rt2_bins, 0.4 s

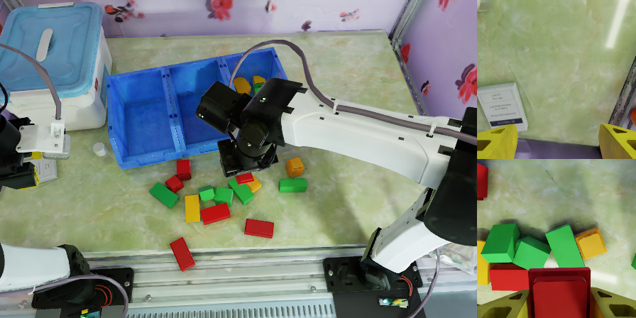R 205 -35 132, 20 13 -97, 24 -97 -8, 31. L 200 371 169, -1 0 -100, -99 -16 1, 51. Camera -106 -15 707, 50 -2 -87, -5 -100 0

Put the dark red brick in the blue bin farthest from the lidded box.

0 171 113 140 137 130 120 255 128 128 128 128 128 128 115
